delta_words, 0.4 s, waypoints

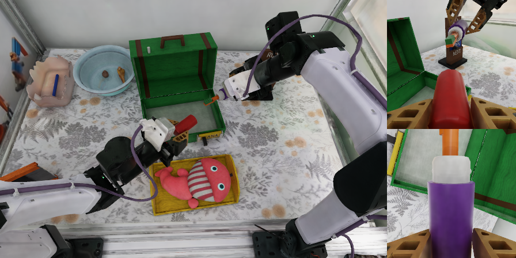R 151 488 405, -45 85 27, -46 -49 74, 32. L -7 519 283, 72 9 69, 69 -1 -72, 32. Camera 702, 5 88 48, 100 -6 0

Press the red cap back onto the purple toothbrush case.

R right 0 close 10 L right 7 up 31 away 11 tipaway 5 ccw 1 tipright 4 close 32
